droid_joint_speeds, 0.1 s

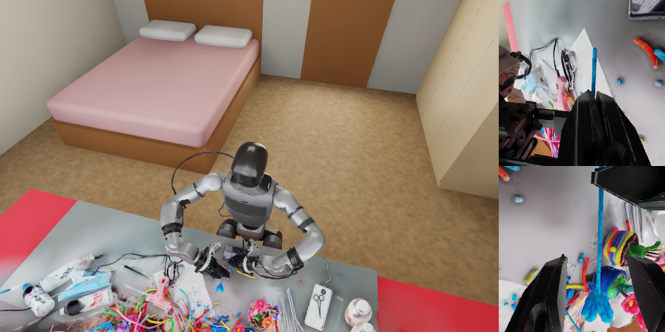R joints -68 -52 61 15 -22 -54 31, 271 -20 117, 0 71 -71, 5 71 71, 45. L joints -79 64 -85 -6 22 -41 -10, 216 -11 120, -9 -81 -58, 0 58 -81, 2. Camera 664 195 1141, -67 -20 -71, -28 96 0

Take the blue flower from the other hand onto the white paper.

[0.03, -0.04, -0.01, -0.09, 0.02, 0.09, 0.02, 0.99, 0.00, 0.00, 0.00, 0.00, 0.00, 0.00, 0.00, 1.00]
